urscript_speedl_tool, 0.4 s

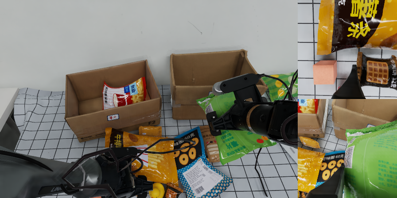R 189 424 339, -7 73 68, 96 -12 23, 93. L -80 595 222, -1 96 27, 100 1 1, 63. Camera 649, -2 73 68, 100 3 0

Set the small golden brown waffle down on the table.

speedl(in_tool([0.000, 0.000, 0.000, 0.00, 0.00, 0.00]), a=5) # right
rq_move(24) # right
speedl(in_tool([-0.007, 0.000, 0.030, 0.00, 0.00, 0.00]), a=5) # left
rq_move(105) # left
